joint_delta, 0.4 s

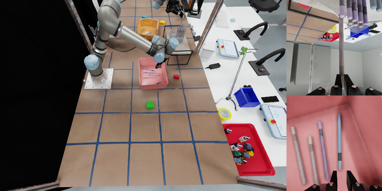R joints 84 -62 93 -103 -87 188, 552 -281 69, -33 9 -94, 25 97 0, 17. L joints -93 -121 -82 -12 38 -151, 756 -9 395, 46 -82 -35, 87 49 0, 7. Camera 420 -1111 979, 0 49 -87, 100 -1 -1

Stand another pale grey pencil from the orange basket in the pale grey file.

R502517547436501502501 L504454462580497504494
